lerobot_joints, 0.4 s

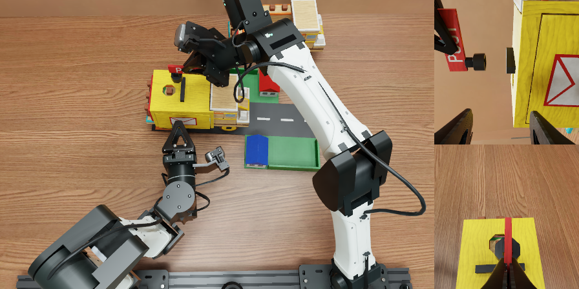R joints 27 127 125 -54 -41 -44, 430 90 242, 10 78 -61, 99 -11 2, 4. L joints -43 92 13 77 -46 89, 320 113 170, 100 5 -1, -1 0 -100, 46. Camera 18 44 908, 34 -2 -94, -3 -100 1
{"right_j1.pos": 27.4, "right_j2.pos": 126.6, "right_j3.pos": 124.9, "right_j4.pos": -53.6, "right_j5.pos": -41.1, "right_j6.pos": -43.8, "right_grip.pos": 5, "left_j1.pos": -42.7, "left_j2.pos": 91.9, "left_j3.pos": 13.1, "left_j4.pos": 77.4, "left_j5.pos": -45.9, "left_j6.pos": 89.1, "left_grip.pos": 49}

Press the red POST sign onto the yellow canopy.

{"right_j1.pos": 28.0, "right_j2.pos": 129.1, "right_j3.pos": 125.0, "right_j4.pos": -53.0, "right_j5.pos": -43.0, "right_j6.pos": -45.1, "right_grip.pos": 0, "left_j1.pos": -42.7, "left_j2.pos": 91.9, "left_j3.pos": 13.1, "left_j4.pos": 77.4, "left_j5.pos": -45.9, "left_j6.pos": 89.1, "left_grip.pos": 49}
